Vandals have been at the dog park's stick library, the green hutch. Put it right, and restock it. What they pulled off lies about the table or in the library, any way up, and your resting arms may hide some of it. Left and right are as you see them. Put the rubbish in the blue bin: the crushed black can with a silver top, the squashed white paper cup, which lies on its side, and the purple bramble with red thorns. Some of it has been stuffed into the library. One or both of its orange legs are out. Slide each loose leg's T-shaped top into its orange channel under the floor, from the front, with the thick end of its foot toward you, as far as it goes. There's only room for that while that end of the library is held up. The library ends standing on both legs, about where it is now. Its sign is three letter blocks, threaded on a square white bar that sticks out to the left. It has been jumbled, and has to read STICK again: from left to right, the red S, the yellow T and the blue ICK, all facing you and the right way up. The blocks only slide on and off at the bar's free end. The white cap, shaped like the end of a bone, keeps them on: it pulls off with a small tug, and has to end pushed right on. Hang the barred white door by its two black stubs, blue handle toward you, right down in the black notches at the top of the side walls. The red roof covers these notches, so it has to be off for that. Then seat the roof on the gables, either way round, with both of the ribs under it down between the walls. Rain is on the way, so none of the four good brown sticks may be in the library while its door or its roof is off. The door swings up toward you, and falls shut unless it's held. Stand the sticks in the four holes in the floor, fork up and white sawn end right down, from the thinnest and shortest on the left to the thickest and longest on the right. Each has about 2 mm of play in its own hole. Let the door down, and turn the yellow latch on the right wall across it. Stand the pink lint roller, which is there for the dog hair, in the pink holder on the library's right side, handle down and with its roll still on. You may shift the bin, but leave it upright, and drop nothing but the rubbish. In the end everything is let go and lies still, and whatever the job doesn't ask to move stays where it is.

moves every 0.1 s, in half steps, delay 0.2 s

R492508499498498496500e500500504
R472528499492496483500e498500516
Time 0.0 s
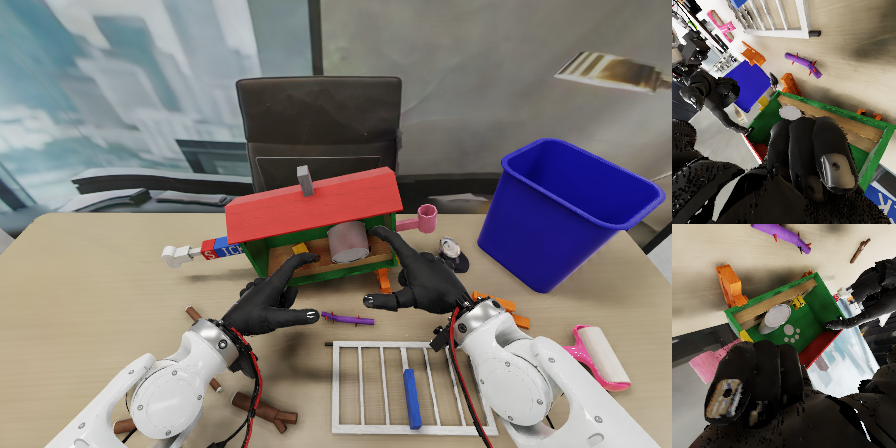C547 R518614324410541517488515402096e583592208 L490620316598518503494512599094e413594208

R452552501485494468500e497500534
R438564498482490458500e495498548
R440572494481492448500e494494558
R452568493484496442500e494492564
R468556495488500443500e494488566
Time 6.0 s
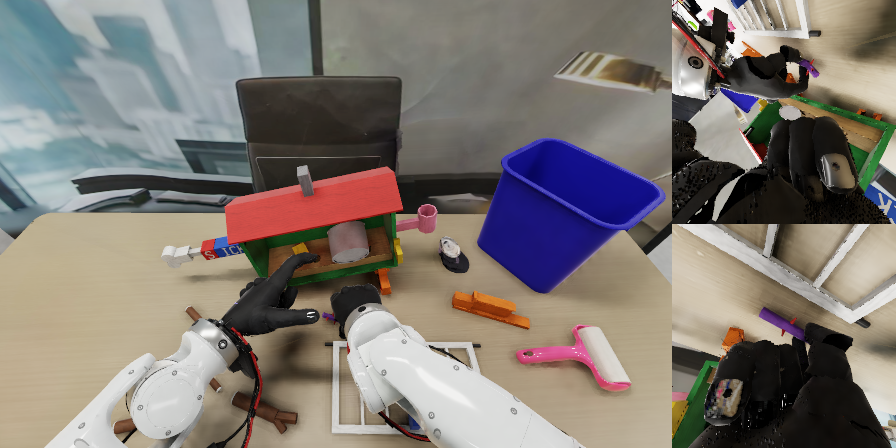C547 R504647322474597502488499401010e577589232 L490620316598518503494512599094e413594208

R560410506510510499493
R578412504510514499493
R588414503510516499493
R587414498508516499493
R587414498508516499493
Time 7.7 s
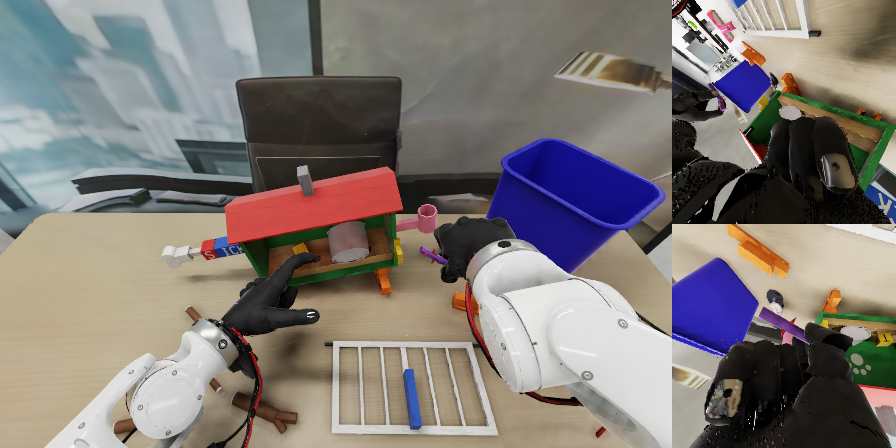C547 R546600326481594528460518410010e602573226 L490620316598518503494512599094e413594208

R635406616538544502493e450540519
R667414601536552502493e442542520
R686438573530556503493e438542520
R689472541520554504493e436538518
R676504513512550503493e438532514
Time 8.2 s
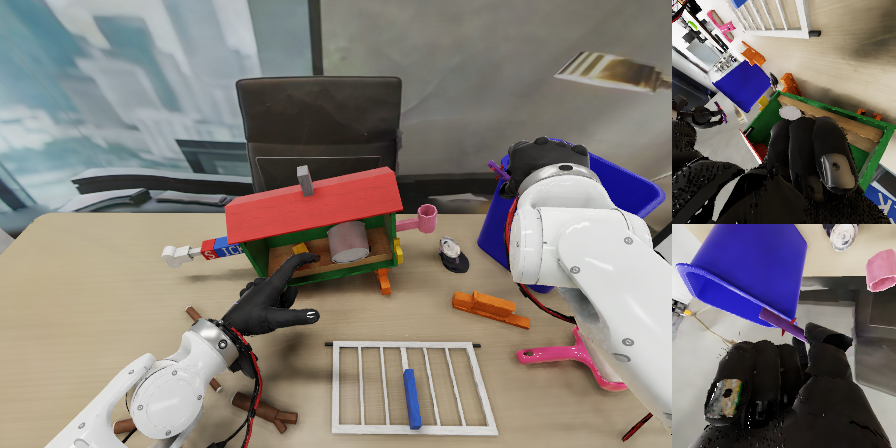C547 R582578352500580561430544443010e591582229 L490620316598518503494512599094e413594208

R645532494504544504493e444526513
R606544484497532506493e457518510
R561532488498518504493e473510505
R525512494500508502493e488504503
R504504500
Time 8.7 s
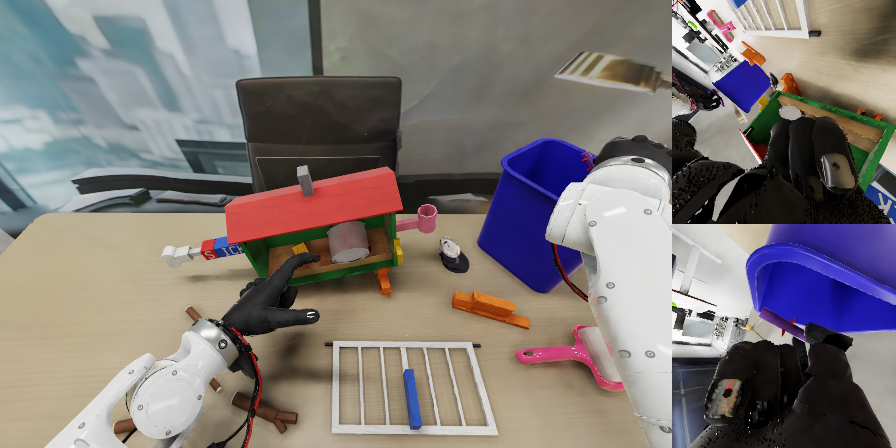C547 R615583352520577561415544471010e580588232 L490620316598518503494512599094e413594208

hold
hold
hold
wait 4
R500500500500500500540
R500500500500500500540
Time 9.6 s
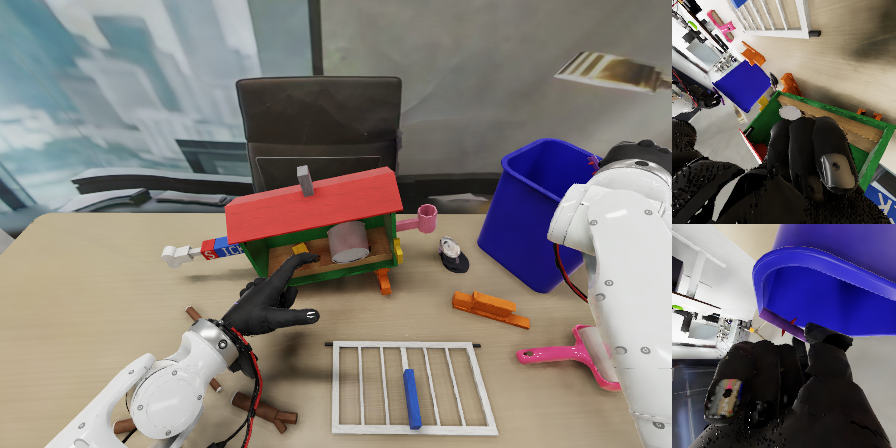C547 R616584352520577560415544472010e578588233 L490620316598518503494512599094e413594208

R500500500500500500540
R500500500500500500540
R500500500500500500539
R500500500500500500521
R500500500500500500506
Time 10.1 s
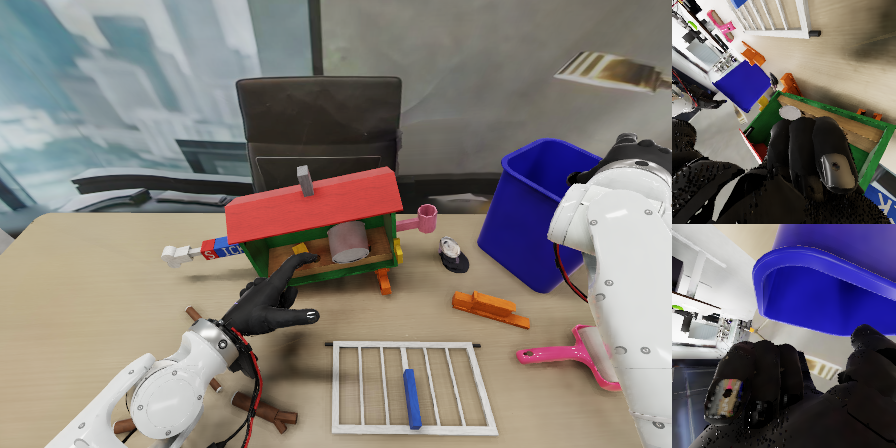C547 R616584352520577560415544472086e578588233 L490620316598518503494512599094e412594208

hold
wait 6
L468470501500500516500
L436440502501500530500
L419418506504500537500
L423420503502502536500
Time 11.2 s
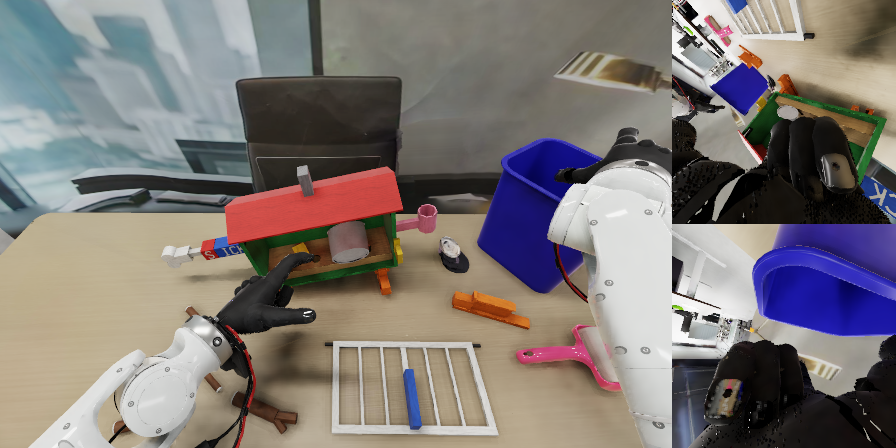C547 R616584352520577560415544472091e578588233 L483615316596529503493512599094e407590208

L426418501503502534500
L423418505504502537500
L423418505504502537500
L423418505504500537500
L423418505504500537500
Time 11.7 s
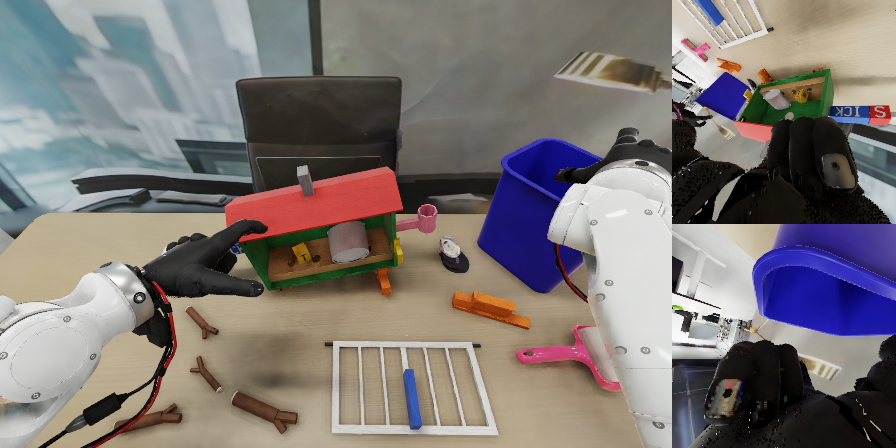C547 R616584352520577560415544472091e578588233 L463597316581559502491510599094e390576209

L423418505502502536500
L455450506502500522500
L487478507503500506500
hold
hold
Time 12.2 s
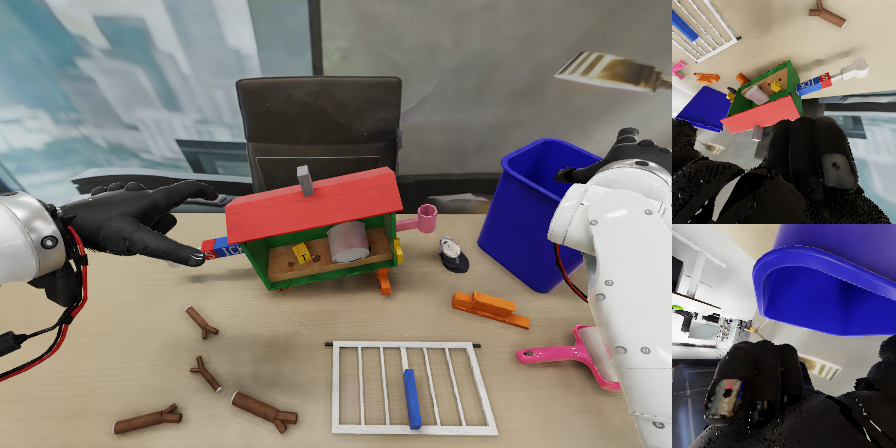C547 R616584352520577560415544472091e578588233 L450582317565576502490506599094e381564213

hold
L493504507502498502500e502504500
L479516526504496504500e509514507
L461532550505494511500e518526518
L447548571506490517500e527536529
L442564581506490521500e536542538
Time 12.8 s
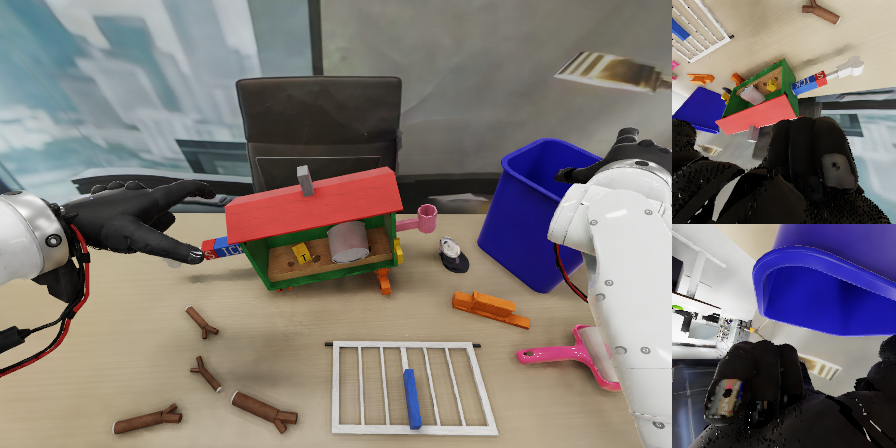C547 R616584352520577560415544472091e578588233 L445586322561579506487502599094e383567215

L448580581504494524500e544544546
L456590578499496530500e549540555
L469594571495500532500e552534561
L484590563493504531500e554526564
L493582552491506531500e550520559
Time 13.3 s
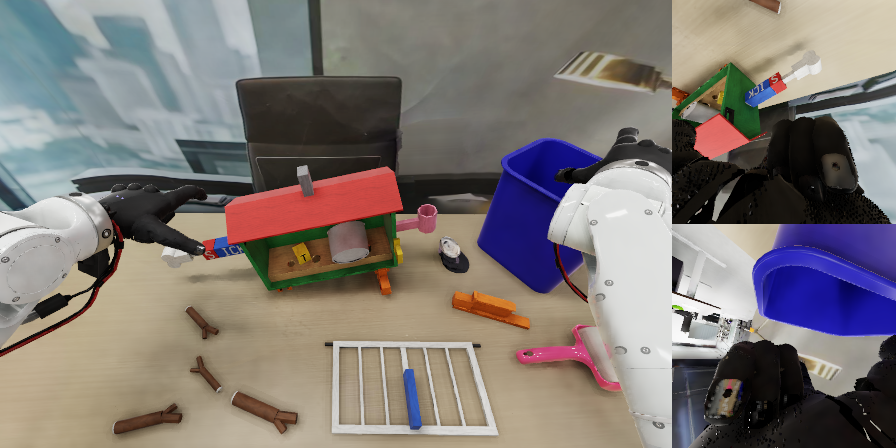C547 R616584352520577560415544472091e578588233 L432606342538592511483496598094e393576226

L500566540491508529500e545512553
L503548530492508523500e536506542
L504526519495504514500e522502526
L503508508e509500509
hold
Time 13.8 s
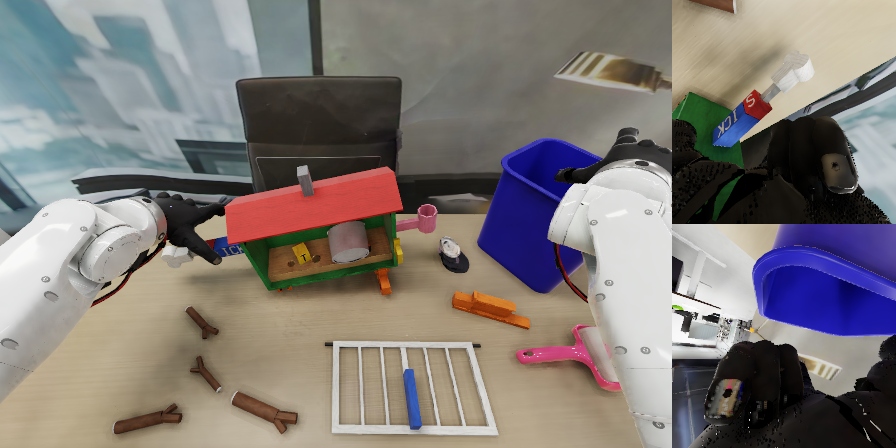C547 R616584352520577560415544472091e578588233 L431622352516599503489499599094e403580237

hold
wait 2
R496494504500498496500e504498498
R483480512503492488500e510496499
R461462526508484479500e518492500
R438450536513478469500e524488500
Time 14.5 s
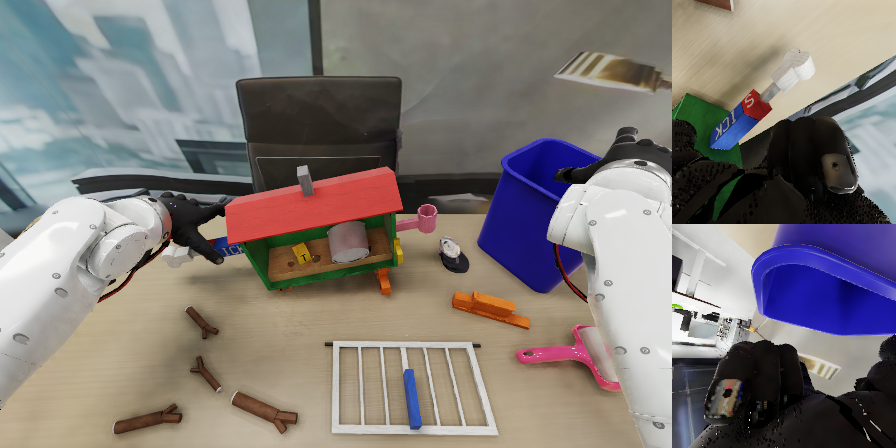C547 R614582353521576562417547471091e580587233 L431622352516599503489499599094e404580238

R416444538516472461500e532484499
R392448536518464456500e538478498
R373458528519460452500e543476496
R358478512517456449500e545472496
R350500495515452449500e547468493
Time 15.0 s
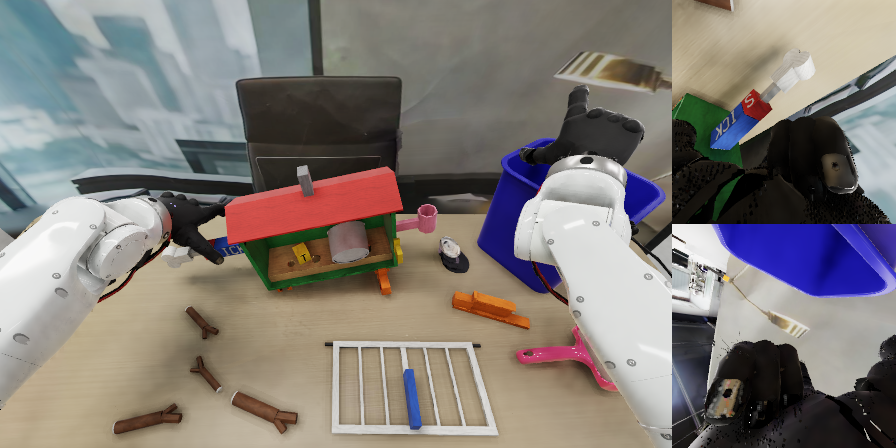C547 R591568362526556579449577462091e588583232 L431622352516599503489499599094e404580238

R350526475513452449500e547466491
R356548456511450453500e545466490
R370568437508450459500e545464488
R391582421506452462500e542464486
R410590411501456466500e538466486
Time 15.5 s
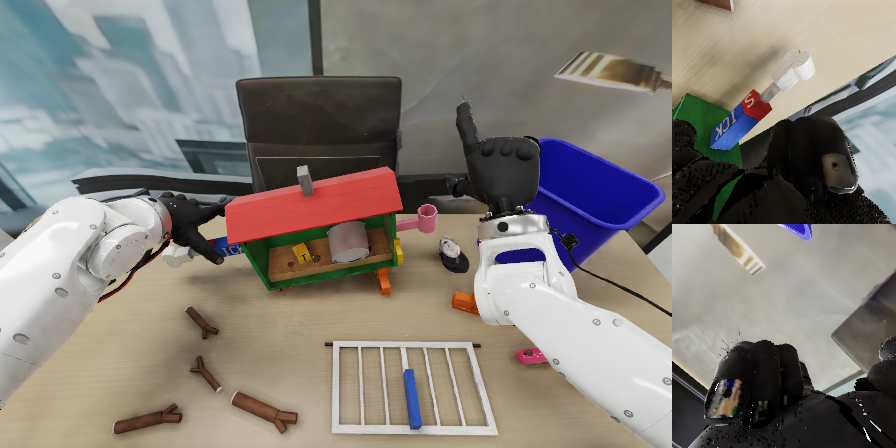C547 R554574354506535593504593464092e598575230 L431622352516599503489499599094e404580238

R433590409499462472500e534468485
R450580413498466476500e529470487
R469568423496472481500e523474488
R484550440497480488500e517480490
R492530463499490494500e511488495
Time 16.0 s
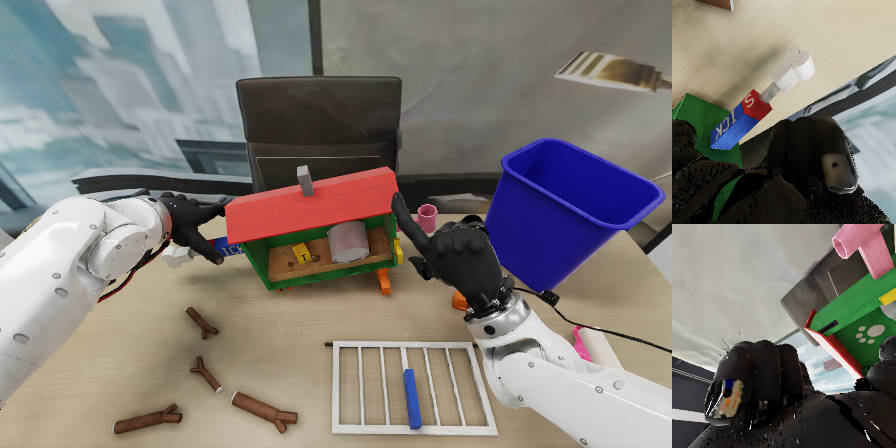C547 R537594332483536592537589472092e606568227 L431622352516599503489499599094e404580238

R497514486e504494498
R500504496
hold
hold
hold
